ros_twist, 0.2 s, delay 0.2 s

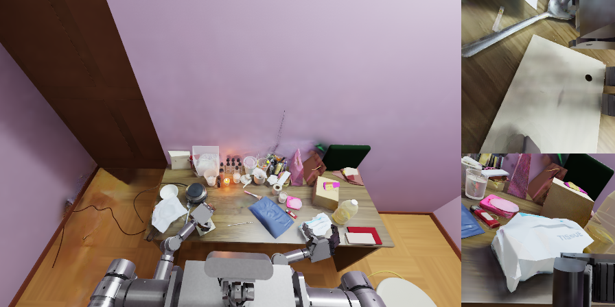R 360 -427 144, 92 1 -38, 11 95 29, 124, tips -60 -28 152, -103 -169 146, -78 -190 142, -6 -90 64. L 441 203 27, -9 19 -98, 99 -9 -11, 81, tips -59 70 138, -77 161 130, -56 188 129, -11 105 33. Camera -74 9 1208, 68 3 -74, 5 -100 -1

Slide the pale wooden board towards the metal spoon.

right_twist: {linear: {x: 0.000, y: 0.000, z: 0.000}, angular: {x: 0.00, y: 0.00, z: 0.00}}
right_gripper: {position: 0.124}
right_thumb: {thumb_x: 0.000, thumb_y: 0.000, thumb_z: 0.000}
right_index: {index_x: 0.000, index_y: 0.000, index_z: 0.000}
right_middle: {middle_x: 0.000, middle_y: 0.000, middle_z: 0.000}
right_ring: {ring_x: 0.000, ring_y: 0.000, ring_z: 0.000}
left_twist: {linear: {x: -0.020, y: 0.018, z: 0.009}, angular: {x: 0.03, y: -0.01, z: 0.09}}
left_gripper: {position: 0.080}
left_thumb: {thumb_x: 0.000, thumb_y: 0.000, thumb_z: 0.000}
left_index: {index_x: 0.002, index_y: -0.005, index_z: 0.000}
left_middle: {middle_x: 0.000, middle_y: 0.000, middle_z: 0.000}
left_ring: {ring_x: 0.000, ring_y: 0.000, ring_z: 0.000}
